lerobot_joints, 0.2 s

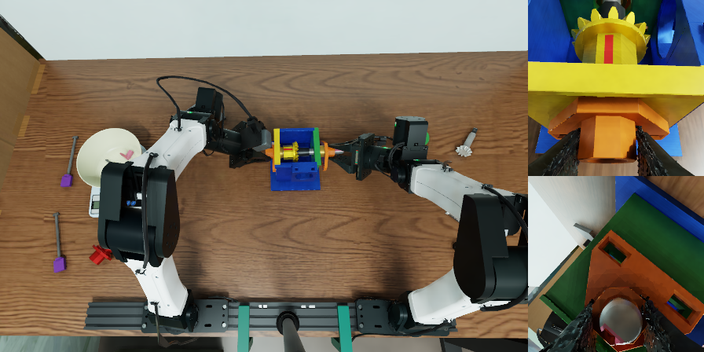R joints 1 104 49 5 -52 87, 386 -114 95, 39 79 -47, -74 -3 -67, 27. L joints -9 117 79 -39 52 74, 386 59 96, 2 -80 -60, -100 -3 0, 27. Camera 68 33 799, 34 4 -94, 0 -100 -4
{"right_j1.pos": 1.4, "right_j2.pos": 104.3, "right_j3.pos": 49.1, "right_j4.pos": 4.7, "right_j5.pos": -52.3, "right_j6.pos": 87.1, "right_grip.pos": 29, "left_j1.pos": -9.0, "left_j2.pos": 116.8, "left_j3.pos": 78.8, "left_j4.pos": -39.0, "left_j5.pos": 52.3, "left_j6.pos": 74.2, "left_grip.pos": 29}

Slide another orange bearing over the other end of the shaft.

{"right_j1.pos": 3.0, "right_j2.pos": 102.9, "right_j3.pos": 48.0, "right_j4.pos": 4.7, "right_j5.pos": -56.3, "right_j6.pos": 87.4, "right_grip.pos": 27, "left_j1.pos": -9.0, "left_j2.pos": 116.8, "left_j3.pos": 78.8, "left_j4.pos": -39.0, "left_j5.pos": 52.3, "left_j6.pos": 74.2, "left_grip.pos": 0}
